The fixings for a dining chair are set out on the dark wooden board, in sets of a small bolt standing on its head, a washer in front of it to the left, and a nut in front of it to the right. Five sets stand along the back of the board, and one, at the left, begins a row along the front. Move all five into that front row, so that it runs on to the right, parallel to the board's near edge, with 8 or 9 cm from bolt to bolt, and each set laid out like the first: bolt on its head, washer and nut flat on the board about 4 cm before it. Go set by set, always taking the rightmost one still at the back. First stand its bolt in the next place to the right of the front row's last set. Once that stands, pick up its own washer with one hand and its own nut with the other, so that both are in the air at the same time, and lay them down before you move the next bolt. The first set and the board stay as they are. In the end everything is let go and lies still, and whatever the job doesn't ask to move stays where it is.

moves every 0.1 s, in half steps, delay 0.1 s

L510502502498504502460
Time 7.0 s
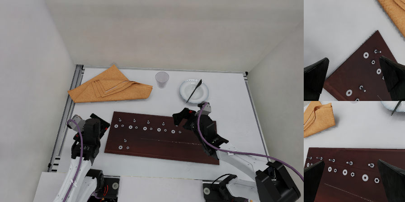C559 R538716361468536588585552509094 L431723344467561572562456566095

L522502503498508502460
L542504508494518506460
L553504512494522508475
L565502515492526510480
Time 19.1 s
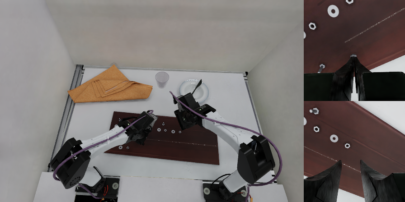C559 R541729352482592536590501543032 L488738336522592534583500444003

R488504495 L494536498
R492502496 L494534498
R492502496 L494530498
R494504496 L494528498
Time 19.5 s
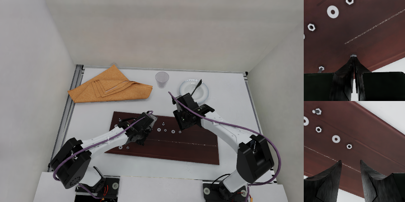C559 R540729352482592536590501544032 L489739336523591534583500444003

R494504496 L492528496
R494504496 L492530496
R496502498 L492530496
L492526494
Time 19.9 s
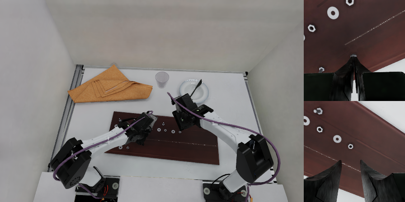C559 R539730351483592536590500543032 L488741336523591534583500444003

L496520496
L500510498
hold
hold
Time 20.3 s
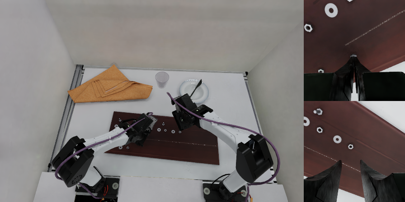C559 R539730351483592536590500543032 L488742336523592533582500443003

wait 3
R498506500 L498506500
R494512502 L498512502
R494520502 L498512502
R496528500 L500508502
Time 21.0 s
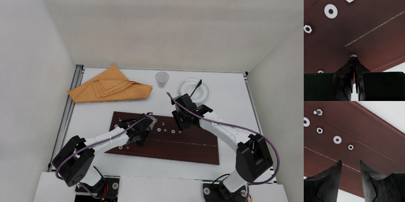C559 R539730352483592536590500543032 L487744336522592532582500443003

R500544498 L502502502502498498530
R502560494 L502498502502498498530
R507580488 L502482500502498498525
R507586488 L500466500
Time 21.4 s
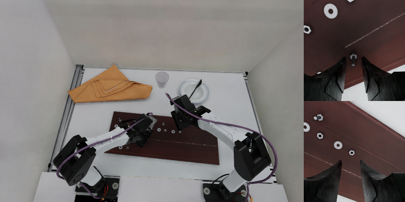C559 R538736353482591537590500543032 L487744336522592532582500443032

R506574490 L500438500
R504558494 L502414502
R504538494 L506414506
R504530494 L511432514502494498500
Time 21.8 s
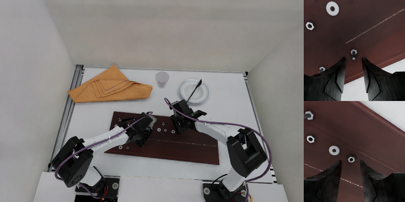C559 R538744353482591536590500543032 L488737337523591533582500443032

R508530490 L507458512498490500500
R509530486 L509468520498484502500
R511530483 L513472525498482502500
R511528481 L513474527498480502500
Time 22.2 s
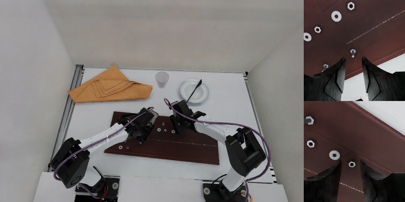C559 R537745354482591538590500543032 L490733339523591533583499445032

R511524483 L511474525500480502500
R513524481 L507476522500482502500
R513524481 L505478520500484502500
R513524479494498496500 L505478520500484502500
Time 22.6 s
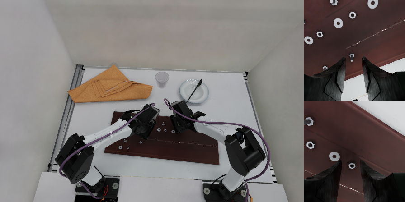C559 R537745354481590538590500543032 L492732342521592534586499449032

R513522479494498496500 L505478520502484502500
R513522479494498496500 L505476520502484502500
R511518481496498496500 L501478514502486502500
R506510490 L501480512502490502500
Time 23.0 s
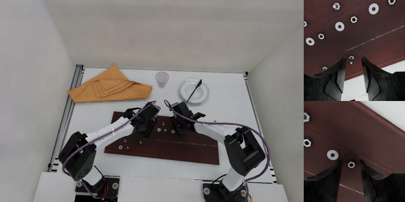C559 R538748352482591537590500543032 L494731344519592535588499453032

R504504496 L496484508502490502500
R504504496 L498484506502492502500
R504504496 L498484508502492500500
R502504496 L498484506502494500500
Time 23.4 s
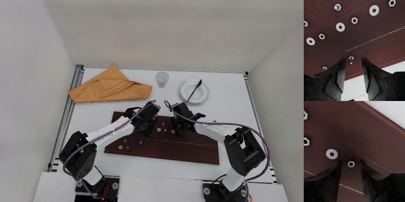C559 R538748352482591537590500543032 L493731344518592535589499454032

R504504496 L498486506
R504504496 L498490504
R504504496 L498494502
R502504496
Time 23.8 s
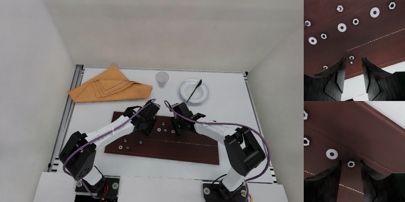C559 R538748352482591537590500543032 L493729345518592536590500456032

R504504496
R504504496
R502504496
R502504496
R502506496498500500474
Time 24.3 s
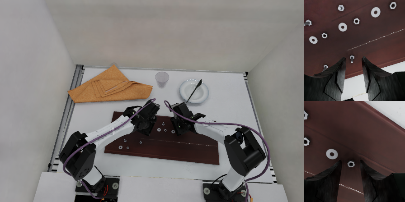C559 R538748352482591537590500543032 L493729345517592536590500456032

R504506496498500500474
R502508494498500500482
R502506494498500500495
R502492494498500500495
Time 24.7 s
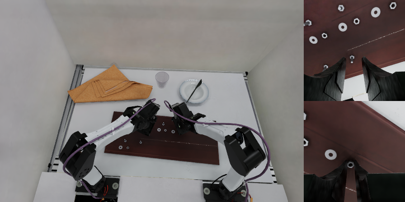C559 R539748352483591538590499543012 L493729345517592536590500456032

R502476494496500500495
R512448489496502500490 L512502501
R523422485496504500490 L522504505500504500500
R521422487 L522504505
R530408491504510506490 L540510506500508500500
R544408494506514506490 L552516504498512502500
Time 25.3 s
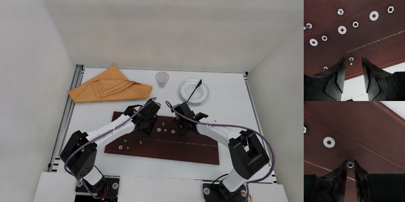C559 R541742348485593535590498543012 L495728346518592536590500456032

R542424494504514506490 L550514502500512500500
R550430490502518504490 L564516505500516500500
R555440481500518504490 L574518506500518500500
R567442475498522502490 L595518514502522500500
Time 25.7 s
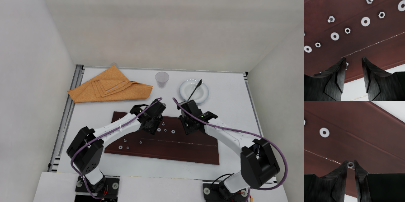C559 R548734347486592537593499538012 L502730348519592535588500452032

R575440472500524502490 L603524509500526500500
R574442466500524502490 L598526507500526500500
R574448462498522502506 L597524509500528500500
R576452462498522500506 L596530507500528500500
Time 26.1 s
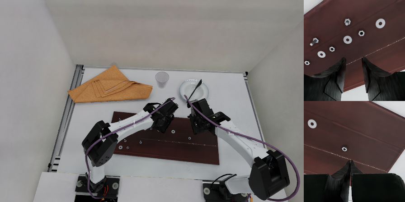C559 R558726344489591540596499528000 L517733351522592533583501444032

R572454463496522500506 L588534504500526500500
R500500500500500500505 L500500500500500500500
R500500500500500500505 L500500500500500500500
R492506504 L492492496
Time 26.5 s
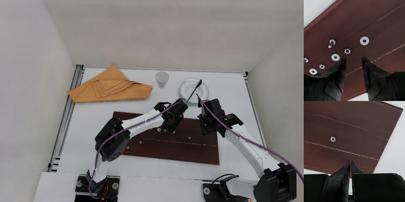C559 R563724343491591540597499523001 L524736352523592532580501439032

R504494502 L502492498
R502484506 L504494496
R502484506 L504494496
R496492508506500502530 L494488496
